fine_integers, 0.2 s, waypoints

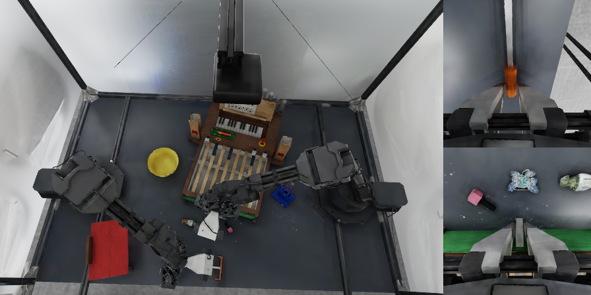R -76 9 30, -8 2 -100, 24 97 0, 14. L -250 165 19, -3 23 -97, -100 7 5, 16. Camera -283 6 998, 43 0 -90, 4 -100 2
-7580,863,2993,-3726,-30385,-83,1385,-25004,16471,1878,-20390,21927,2925,1584

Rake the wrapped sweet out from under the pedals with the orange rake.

-7580,869,2982,-3720,-30358,-144,3022,-25004,16472,1878,-20390,21930,2933,2808
